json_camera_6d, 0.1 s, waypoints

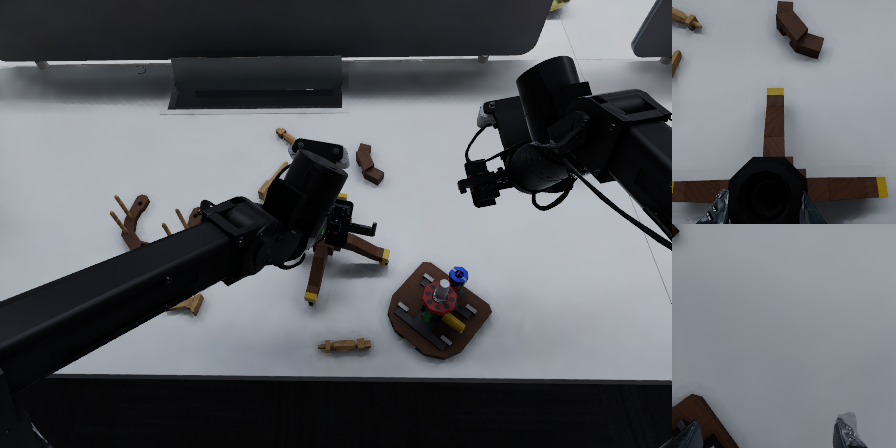R 234 -51 676, -6 16 98, 98 -19 9, 64. L -20 -18 687, 19 -17 97, 97 20 -15, 32. Camera 707, -3 -54 -84
{"right": {"position": [0.234, -0.051, 0.676], "rotation": [-0.200, -0.969, 0.147, 0.978, -0.188, 0.092], "gripper": 0.064}, "left": {"position": [-0.020, -0.018, 0.687], "rotation": [0.168, -0.964, -0.206, 0.968, 0.201, -0.150], "gripper": 0.032}}

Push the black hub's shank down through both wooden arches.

{"right": {"position": [0.233, -0.056, 0.673], "rotation": [-0.192, -0.973, 0.131, 0.979, -0.181, 0.089], "gripper": 0.065}, "left": {"position": [-0.019, -0.017, 0.690], "rotation": [0.158, -0.967, -0.198, 0.970, 0.190, -0.152], "gripper": 0.000}}
